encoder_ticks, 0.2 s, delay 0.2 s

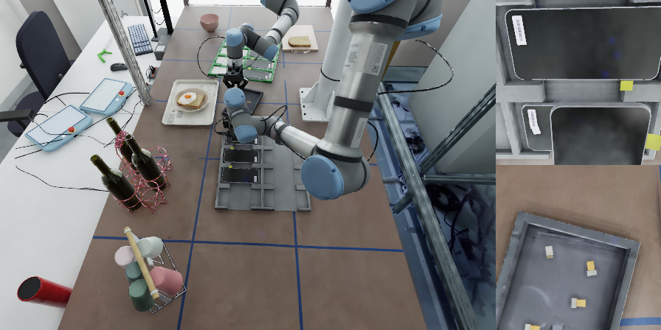R joints 31 -37 75 -85 111 -19, 479 1 76, 1 4 -100, 100 -5 0, 18. L joints -43 -105 -94 -132 -129 -159, 443 279 86, -1 -36 -93, 100 -2 -1, 76. Camera 369 1127 995, 3 -58 -82, -100 -4 -1
2405,1622,2905,1081,3312,1836,18,1556,852,979,552,582,242,76

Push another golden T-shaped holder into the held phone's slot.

2386,1724,2737,1125,3289,1742,18,1556,852,977,552,582,243,36
